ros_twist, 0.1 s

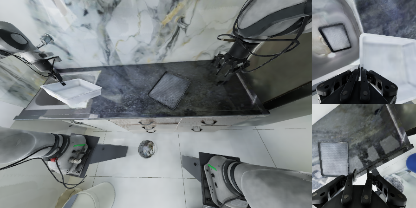R 475 -418 281, 0 0 -100, -39 -92 0, 40. L 407 682 178, -32 -19 -93, -19 -95 26, 5. Camera 61 -130 659, 45 12 -89, 13 -99 -7

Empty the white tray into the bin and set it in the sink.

right_twist: {linear: {x: 0.000, y: 0.000, z: 0.000}, angular: {x: 0.00, y: 0.00, z: 0.00}}
right_gripper: {position: 0.040}
left_twist: {linear: {x: 0.006, y: 0.295, z: -0.044}, angular: {x: -0.11, y: -0.50, z: 0.60}}
left_gripper: {position: 0.000}
